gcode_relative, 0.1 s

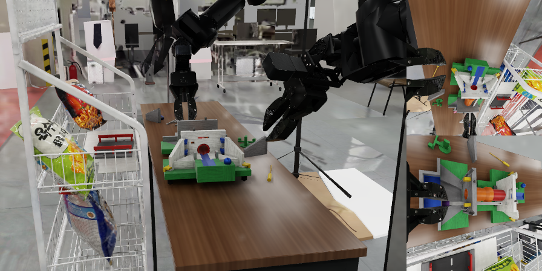R 479 -221 89, 5 54 -84, 99 -11 -1, 12. L 355 151 162, 31 -56 -77, 5 -80 60, 21. Camera 698 1046 438, -20 -94 -29, -98 21 0

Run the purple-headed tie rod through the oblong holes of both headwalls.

T1 G91 G1 X0.4 Y1.0 Z0.0 A0.0 B0.0 C0.0 S0.0
T2 G91 G1 X0.0 Y0.0 Z0.0 A0.0 B0.0 C0.0 S21.1
